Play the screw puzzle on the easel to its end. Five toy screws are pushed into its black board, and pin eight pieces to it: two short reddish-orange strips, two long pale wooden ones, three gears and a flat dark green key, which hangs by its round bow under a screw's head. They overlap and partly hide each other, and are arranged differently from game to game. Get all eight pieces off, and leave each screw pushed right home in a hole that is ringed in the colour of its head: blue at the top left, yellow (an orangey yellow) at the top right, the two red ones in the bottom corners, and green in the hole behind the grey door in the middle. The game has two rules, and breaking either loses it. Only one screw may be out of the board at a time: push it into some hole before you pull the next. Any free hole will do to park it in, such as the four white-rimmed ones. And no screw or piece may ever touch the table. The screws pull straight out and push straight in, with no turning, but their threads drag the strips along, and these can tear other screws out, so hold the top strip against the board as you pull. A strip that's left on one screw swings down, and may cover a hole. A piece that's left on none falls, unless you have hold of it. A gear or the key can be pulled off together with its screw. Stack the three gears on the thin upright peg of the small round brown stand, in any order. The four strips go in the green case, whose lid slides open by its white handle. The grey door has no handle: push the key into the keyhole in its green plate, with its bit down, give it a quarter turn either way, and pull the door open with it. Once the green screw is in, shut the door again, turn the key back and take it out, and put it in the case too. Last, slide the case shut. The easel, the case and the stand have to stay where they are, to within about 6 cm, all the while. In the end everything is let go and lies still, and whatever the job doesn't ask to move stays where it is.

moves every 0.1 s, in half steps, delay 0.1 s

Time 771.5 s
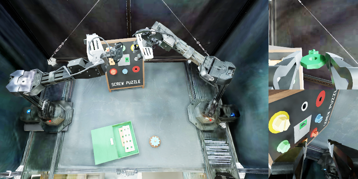C564 R501667378467593513524522405035 L452639371467542585497410543040

R501502513481516515506 L567568492
R501502513480516518506 L568570494
R501502513480518518500 L566568495
R502500515480518518500 L565564493
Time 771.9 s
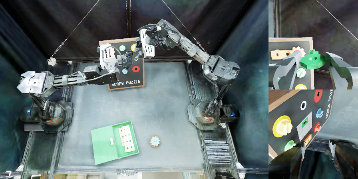C564 R502665379459591509512515402040 L461649370467541585498410543040

R502500515479516516500 L567562492
R502502515478516517500 L566562491
R499502514479514516500 L564562492
R500504516483514514500 L567564492499500498490
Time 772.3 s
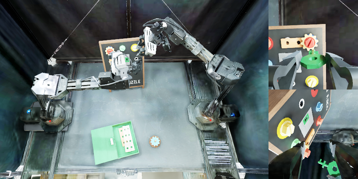C564 R503663381451587504501505400040 L472660369467541585498410543040

R499504514485512513500 L565562493
R497506511489508509500 L543540494
R496508509490506506500 L538542502
R496512509489504504500 L541544507500498496490
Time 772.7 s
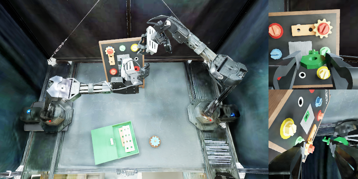C564 R503661382445584502494498400040 L482670369467541585499410543040

R497510511491504505500 L544550512
R496512514493504504500 L526532510
R495512512 L518524515
R496514509 L514522522
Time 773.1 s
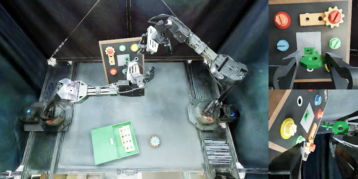C564 R504661382444583501492496400040 L487677369467542585498410544040

R496514509 L514526524
R495514507 L510522522
R494512510 L504512516
R494512510 L502508515
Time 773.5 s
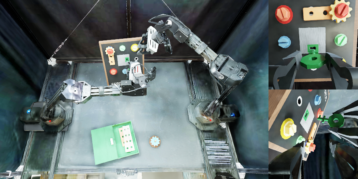C564 R504661382443582501492495400040 L490681372467542585498410544040

R494514510 L498508517
R494512510 L497510523502496499490
R496514509 L496510521
R495514507 L494508515
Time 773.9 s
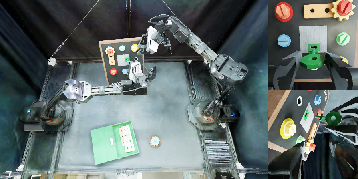C564 R504661382443582501492495400040 L491682374467542585498410544040

R494512510 L495504512
R493512508 L496500505
R492512507497498499500 L497494504502498499490
R493514508 L498496501
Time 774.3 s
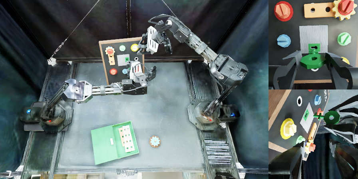C564 R504661382443582501492495400040 L491683374467542585498410544039

R491512508 L497496504
R491512508 L497496504
R491512508 L499496503
R489512509 L497496504
R491512509 L499498503
R491512509 L499496503
R490512510
R491510508
R489512509 L499496503
R490512510
R491512509
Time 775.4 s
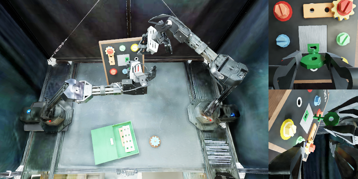C564 R504661382444583501492495400040 L491682374467541585497410543039

R491512509
R490512510
R489512509
R491512508
R492512507
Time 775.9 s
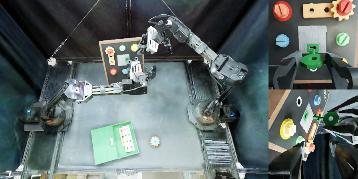C564 R504661382444583501492495400040 L490682374467541585497410543039

R491512509
R493508508
R495508507
R497508506
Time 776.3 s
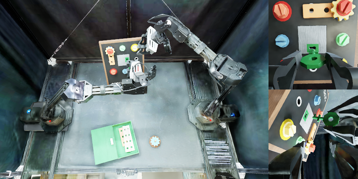C564 R503662382444583500492495400040 L490682375467541585497410543039

R497508506
R497508506
R497506506
R498508508
R498508508 L497502504497504499490
R497508506 L494504510497506499490
R497508506 L490504515497506502490
R497506506 L488494511
R497506506 L488494511497504499490
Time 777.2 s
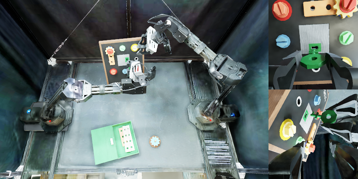C564 R503662382444583500492494400040 L490684376469542585500410544039

R499504507 L489494513496506500490
R500502504 L490494510
R500502504 L492494507
R497504504 L492492502
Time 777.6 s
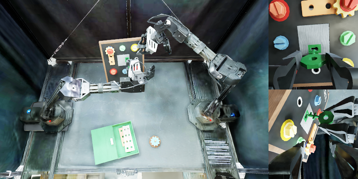C564 R503662383444583500492494400040 L490685378471543585502411546039

R499504503 L493492499
R499502503 L491490500
R498504501 L493492499
L493492499
L493490499
L493490499
L495494498
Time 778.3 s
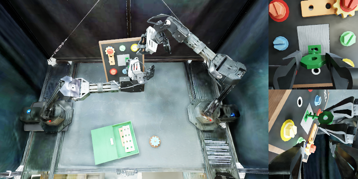C564 R503662383444583500492494400040 L489684378471543585502411546039

L496496500
L496494500
L496494500
L495494498
L495494498
L497494499
L497494499
L497496499
L497496499
L497494499
L497496499
L497494499
L497494499
L497496499
L496494500
L497494499
L497494499
L497494502502502499490
L497490502
L494488506
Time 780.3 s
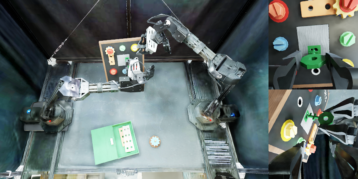C564 R503663383444583500492494400040 L489684378471543585502411546039

L492492507
L492494511
L492496511
L495496512
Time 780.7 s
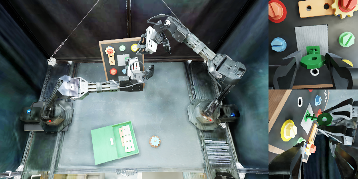C564 R503663383444583500492494400040 L489684379472543586503411546039

L500496509
L494488510
L491482508
L488480511
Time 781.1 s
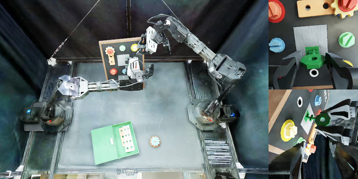C564 R503663383444583500492494400040 L489684381472543586503411546039

L488476511
L491482512
L494484515
L494484515
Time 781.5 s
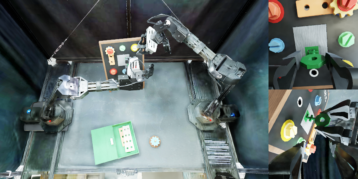C564 R503663383444583500492494400040 L489684381472544586504412546039

L493484513503496496490
L494492510
L495498507502498499490
L496502505
L496504505
L496506505
L492506511
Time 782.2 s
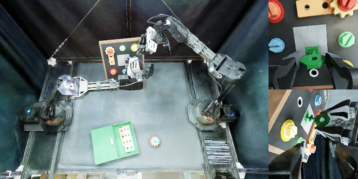C564 R503663383444583500492494400040 L489684381472544585503411546039

L492506514501496502490
L489504518
L489502513
L491500512
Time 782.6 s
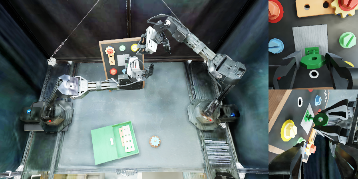C564 R503663383444583500492494400040 L488685382472544586503411546039

L491502512
L491502512
L491502512
L490502510
L491502512
L491500512
L492502511
L491500509
L491500509
L491502509
L490500510
L491502509
L491500512
L490502510
L491500512
L490500510
L491500512
L491500509
L490502510
L491500509
L490502510
L491500509
L491500509
L491500509
L488498516
L486496519501496497490
L483492523501494497490
L483490519501494497490
L482492521503494496490
L480492525503494496490
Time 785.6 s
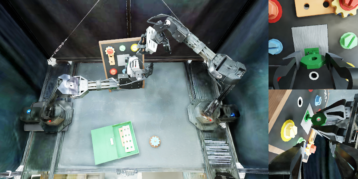C564 R503663383444583500492494400040 L488685383472544585503411546040

L480492525501494497490
L482496526501492497490
L483502530501492497490
L485504534501492497490
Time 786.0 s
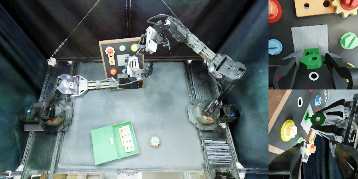C564 R503663383444583500492494400040 L488685383473544586503411546040

L485504534501492497490
L485504534500492500490
L484504532500492500490
L484506532500492500490
L484504532502492499490
L484504532502492499490
L484504532500492500490
L485502534502492499490
L484504532502492499490
L484504532502492499490
L483504535502492499490
L484504532502492499490
R514478504504500503500 L492504518502494495490
R528460505 L500506500502494492490
R544438510 L497500504504490482490
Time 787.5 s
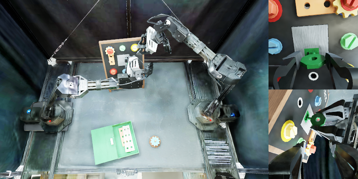C564 R503662383444583499492494400040 L488685383473544586501411546040

R552424512505500504500 L495492507503488473490
R551428513505500502500 L496494509504484466490
R547438515503498498500 L494494510504480459490
R534454511 L494494510505478456490
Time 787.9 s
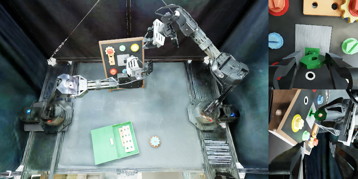C564 R512652386444583501492495400040 L488686383473546585484411543040

R523470508503498498500 L494492510505478456490
R509486504 L492494511504478459490
R502494503 L492496511504478459490
L492496511503478457490
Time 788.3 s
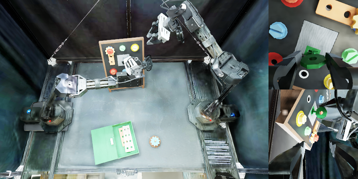C564 R515647386445583502493497400040 L489686383475549584458417536040

R499502503 L492494511503478457490
R499502503 L491498512504478459490
R499504503 L491496512505478460490
R499504503 L491496512505478460490
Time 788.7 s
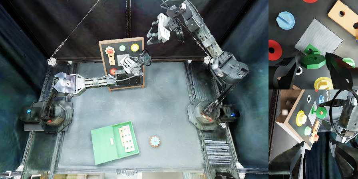C564 R515647386445584502493497400040 L489686383478553582434430528040

R499504503 L491496512505478460490
R499502503 L490496510505480460490
R499504503 L490494510507480459490
R499504503 L490494510507478459490
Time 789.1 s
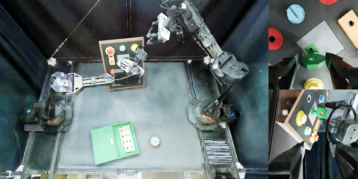C564 R515647386445583502493497400040 L489686383483555581414451515040

R499502503 L491496512505478460490
R499504503 L491494512505478460490
R500504504 L491494512505480460490
R496506500501498497500 L491494512505480463490
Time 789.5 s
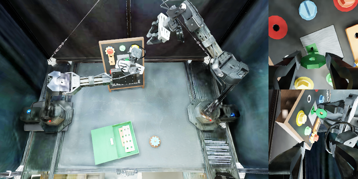C564 R515647387445583502493498400040 L489686383486556581404471504039

R494504497502496499500 L490492510506482467490
R489506492509492495500 L488494511503488473490
R485504494514490492500 L488494507502494478490
R474508490520484487500 L488494502498502485490
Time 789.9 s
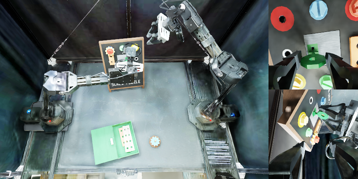C564 R515648387447585503495501400040 L489686383491557582401490496039

R470512487524480482500 L487490501495510487490
R470510487530476481500 L485488494493520488490
R468512488532476480500 L483486491490526487490
R467514491534476479500 L482488487490530487490
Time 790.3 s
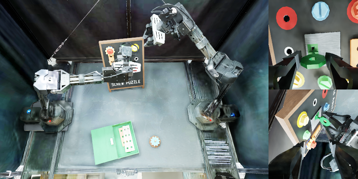C564 R511651386455589510507515401040 L489685382503560580400499505039

R466514492534476479500 L482488487490532487490
R465512490536476478500 L480490488490534487490
R466510489536476478500 L481492490490534487490
R466510489534476479500 L480494493491534489490
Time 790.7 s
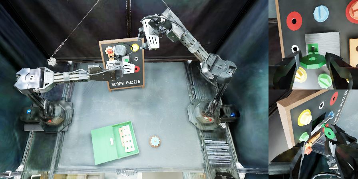C564 R505654385465591523525532409040 L487683378525564573404509525039

R467508491534478479500 L478492494491534489490
R467508494535478480500 L477494492493534488490
R467508494537476479500 L477496492493534488490
R467510491536476478500 L475496493492534486490
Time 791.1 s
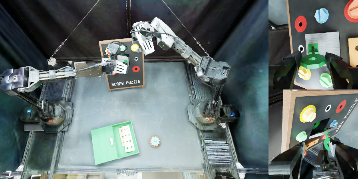C564 R500657384473589536542544421040 L485682376545564562412517545039

R467514491535476476500 L475494493494534485490
R467514491535476476500 L475494496496532484490
R468510493536476478500 L476494498496528484490
R468514493536476478500 L475494500495526482490
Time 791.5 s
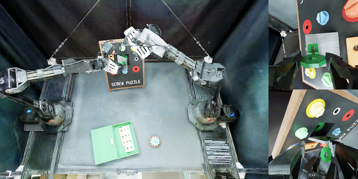C564 R495660384479584550559552438040 L481681374562561549427524563040

R469512490536476478500 L477494504495522482490
R468512493536476478500 L478494506496518484490
R468512493535476476500 L477496508496516484490
R468512493535476476500 L477496508496514484490
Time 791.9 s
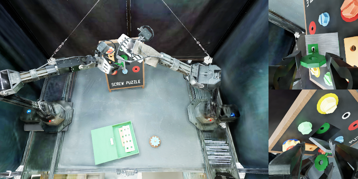C564 R489663383482575563573553458040 L478680373574557536441529575040

R469512494536476478500 L476498511493512483490
R475512505534478479500 L476498511495514482490
R480512513532478480500 L476498511494514481490
R488512527525484484500 L476504511491516480490
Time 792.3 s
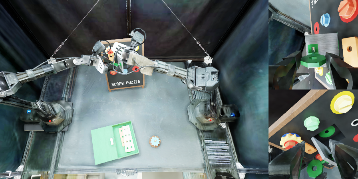C564 R484666384482565574584549478040 L475680372582551526454532583040

R495508528519490489500 L478508514492516482490
R500504525512494493500 L485510513491510484490
R503500521509498495500 L483508514492512482490
R505498520505498497500 L481510515494516481490
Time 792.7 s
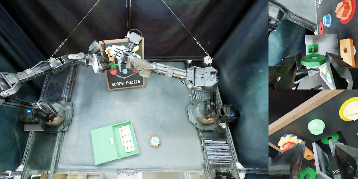C564 R483668387480559578588545488040 L471681372589544514468535588040

R503498514 L485508515493510483490
R505494509 L487506514492508486490
R505494504 L489504513494510485490
R504496503 L488504516494508485490
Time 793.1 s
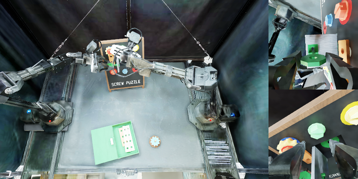C564 R483669389480559578589545489040 L469681372593536505480537591040

R504494503 L492504514493504488490
R504492503 L496502514493498492490
R505492502 L498502513493496495490
R503488501 L500494512495496496490
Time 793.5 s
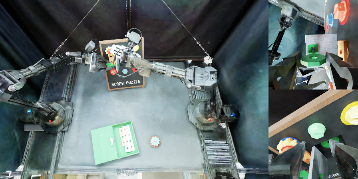C564 R483669389480559578589545489040 L468681372595532501486538591040

R501490497504500503500 L500490509497496495490
R503488496 L500490509497496495490
R500488496 L500490509497496495490
R503488498 L500490509497496495490
R502486499 L500490509497496495490
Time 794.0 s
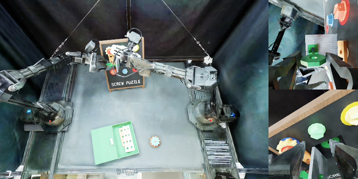C564 R483669389480559579589544489040 L468681372595532501486538591040

R503486498 L500490509497496495490
R503486496 L500490509497496495490
R503488498 L500490509497496495490
R502488499 L500492509497496495490
R502488499 L500490509497496495490
R503486498 L500490512497496495490
R503486498 L501488511497496495490
R503488498 L500490509497496495490
R503486496 L500490509497496495490
R503486498 L500490509497496495490
R503488498 L500490512497496495490
R501486497 L500490509497496495490
R501484497 L500490509497496495490
R503486498 L500490509497496495490
R503486498 L500490509497496495490
R502484499 L500490509497496495490
R503486498 L500490509497496495490
R503486498 L501490511497496495490
R503488498 L500490509497496495490
R503486498 L500490509497496495490
R502486499 L500490509497496495490
R503488498 L500490509497496495490
R507486508500504509500 L500490509497496495490
R509486516499508514500 L500490509497496495490
R505496518499506510500 L500490509497496495490
R506504522500504504500 L500490512497496495490
R503500521 L500490509497496495490
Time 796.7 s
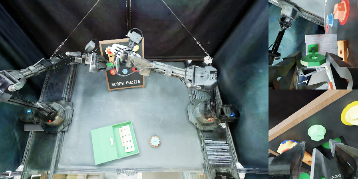C564 R483670391479559578586548486040 L468681373595532501486538591040

R502498520 L500490509497496495490
R500496512 L500490509497496495490
R501488506 L500490509497496495490
R499484503504500503486 L501488511497496495490
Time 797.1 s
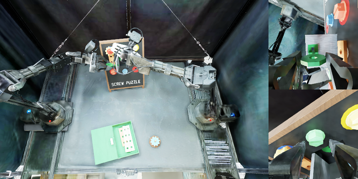C564 R483672393480559578587548485040 L468681373595532501486538591040

R500484504504500503486 L500490509497496495490
R499484503504500503491 L500490509497496495490
R501484502 L500490509497496495490
R500486509 L500490509497496495490
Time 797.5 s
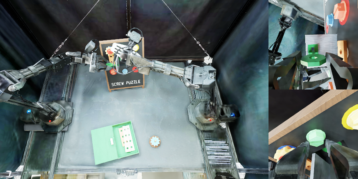C564 R482672393480559578587548486027 L468681373595532501486538591040

R501490513 L501490511497496495490
R501492518 L500490509497496495490
R500490521 L501488511497496495490
R503490517504500503492 L500490509497496495490
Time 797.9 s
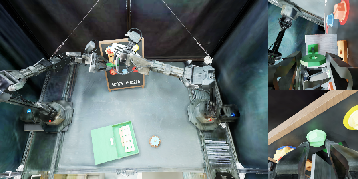C564 R482672394480559578587548486026 L468681373595532501486538591040

R505492518503502501492 L500490509497496495490
R505490518504502503476 L500490509497496495490
R506490519504502503477 L500490512497496495490
R507484512504500503478 L500490509497496495490
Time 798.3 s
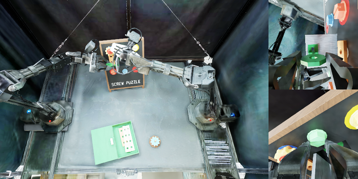C564 R481672394479559578586548486023 L468681373595532501486538591040

R507480505503500505478 L500492509497496495490
R509476500 L500490509497496495490
R509474495504500503490 L500490509497496495490
R510470490 L500490509497496495490
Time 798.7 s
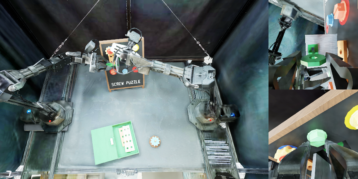C564 R481672394479559578587548487023 L468681373595532501486538591040

R512468484 L500490509497496495490
R513464479 L500490509497496495490
R511462471505502504490 L500490509497496495490
R514460467 L500490509497496495490
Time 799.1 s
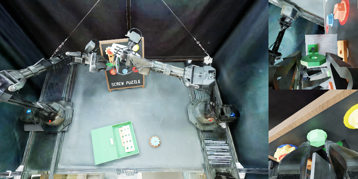C564 R482672393479559578587548487023 L468681373595532501486538591040

R514460467 L500490512497496495490
R513458463 L501490511497496495490
R514458464 L500490509497496495490
R514458464 L500490509497496495490
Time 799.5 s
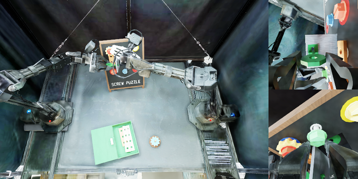C564 R482670388480558579587548487023 L468681373595532501486538591040

R515464473 L500490509497496495490
R512464477 L500488509497496495490
R513464479 L501490511497496495490
R513466479 L500490509497496495490
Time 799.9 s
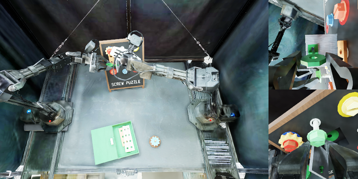C564 R483668385480559579587548487023 L468681373595532501486538591040

R513466479 L500490509497496495490
R512466480 L500490509497496495490
R509468483 L500490509497496495490
R507472487 L500492509495496496490
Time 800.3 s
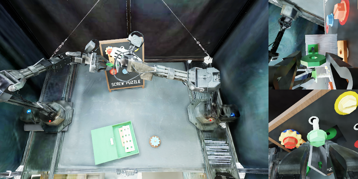C564 R484667382481559578587548486023 L468681373595532501486538591040

R508474493 L500490509497496495490
R508474493 L500490509497496495490
R508472493 L500490509497496495490
R508472493 L500490509497496495490
R508472493 L500490509497496495490
R508472493 L500490509497496495490
R506474494 L500490512497496495490
